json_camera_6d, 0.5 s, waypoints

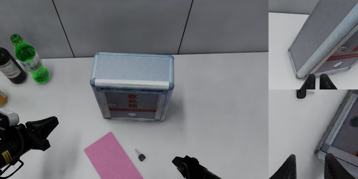R 126 209 721, -50 -19 85, -49 -75 -45, 23. L -215 85 683, 61 -43 66, 78 18 -60, 4. Camera 861, -1 -42 -91
{"right": {"position": [0.126, 0.209, 0.721], "rotation": [-0.718, 0.637, -0.282, -0.487, -0.748, -0.451], "gripper": 0.023}, "left": {"position": [-0.215, 0.085, 0.683], "rotation": [-0.135, -0.886, -0.445, 0.778, 0.183, -0.601], "gripper": 0.004}}

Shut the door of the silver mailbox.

{"done": true}
